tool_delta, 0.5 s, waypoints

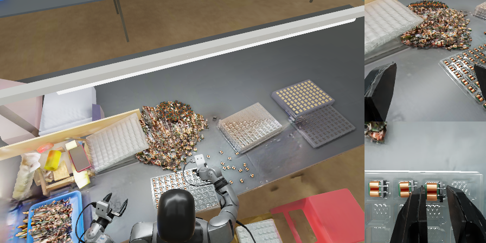R 87 1105 436, -11 87 47, 97 -1 25, 20. L -298 952 243, 34 25 91, 94 -9 -33, 80. Camera 1133, -1 82 57, 100 1 0

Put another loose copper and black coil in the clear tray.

R500502501500500501480 L500500500
